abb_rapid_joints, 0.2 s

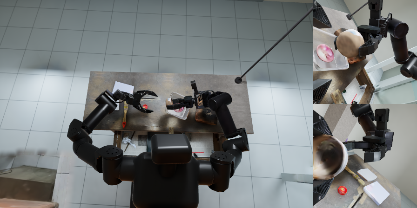R joints -32 -35 25 -98 -59 68 53, 391 -14 174, -14 96 -26, 64 -11 -76, 75. L joints -38 54 -54 -90 29 -29 -59, 395 59 176, -9 -95 -31, -87 22 -44, 93. Camera 16 49 1312, 32 1 -95, 5 -100 1
T_ROB_R: MoveAbsJ [-31.8,-34.8,25.2,-97.9,-59.1,68.1,53.0], vmax, fine, tool0;
T_ROB_R: g_MoveTo 74.5;
T_ROB_L: MoveAbsJ [-38.3,53.6,-53.9,-90.4,29.1,-29.1,-59.3], vmax, fine, tool0;
T_ROB_L: g_MoveTo 93.1;

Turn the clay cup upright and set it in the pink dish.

T_ROB_R: MoveAbsJ [-38.5,-37.3,31.8,-98.4,-52.5,67.9,57.3], vmax, fine, tool0;
T_ROB_R: g_MoveTo 55.8;
T_ROB_L: MoveAbsJ [-42.4,54.5,-53.5,-94.3,25.6,-20.6,-63.9], vmax, fine, tool0;
T_ROB_L: g_MoveTo 88.0;
